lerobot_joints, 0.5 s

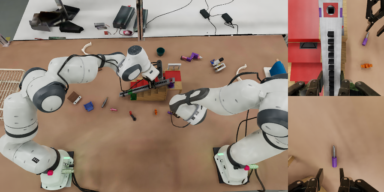R joints 18 6 40 -155 88 182 86, 293 -210 76, 16 31 -94, -90 44 -1, 35. L joints -30 35 -27 -96 5 139 38, 432 -78 167, -4 -31 -95, -100 1 3, 33. Camera -157 -10 1206, 44 0 -90, -2 -100 -1
{"right_j1.pos": 17.9, "right_j2.pos": 6.1, "right_j3.pos": 39.8, "right_j4.pos": -154.6, "right_j5.pos": 87.5, "right_j6.pos": 182.2, "right_j7.pos": 85.8, "right_grip.pos": 40, "left_j1.pos": -29.9, "left_j2.pos": 35.5, "left_j3.pos": -27.0, "left_j4.pos": -95.7, "left_j5.pos": 4.9, "left_j6.pos": 139.4, "left_j7.pos": 37.6, "left_grip.pos": 38}

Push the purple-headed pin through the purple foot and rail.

{"right_j1.pos": 17.9, "right_j2.pos": 9.6, "right_j3.pos": 39.8, "right_j4.pos": -151.5, "right_j5.pos": 91.1, "right_j6.pos": 183.4, "right_j7.pos": 80.9, "right_grip.pos": 40, "left_j1.pos": -29.9, "left_j2.pos": 35.4, "left_j3.pos": -27.0, "left_j4.pos": -95.8, "left_j5.pos": 4.9, "left_j6.pos": 139.5, "left_j7.pos": 37.6, "left_grip.pos": 0}
